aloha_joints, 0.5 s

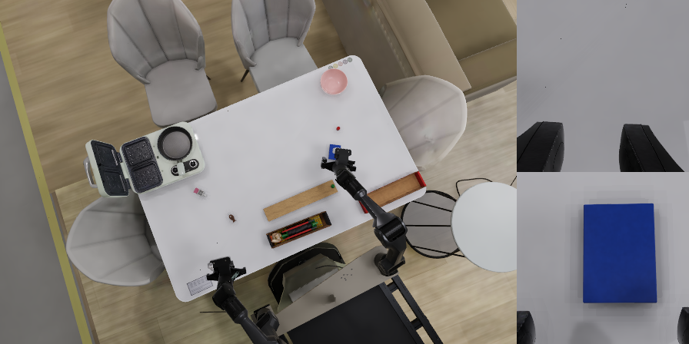R joints 8 117 -88 -28 41 57, 500 -286 55, 45 -23 -86, -51 -86 -3, 75. L joints 20 77 -56 -18 58 42, 286 341 159, 35 -11 -93, -27 -96 1, 26. Camera 401 135 1497, 13 -5 -99, -42 -91 -1
[0.342, 1.338, -0.979, -0.317, 1.009, 0.733, 0.31, 0.142, 2.037, -1.529, -0.481, 0.716, 1.001, 0.90]

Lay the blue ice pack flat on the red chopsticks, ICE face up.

[0.342, 1.338, -0.979, -0.317, 1.009, 0.733, 0.31, 0.123, 2.021, -1.559, -0.510, 0.730, 0.984, 0.91]
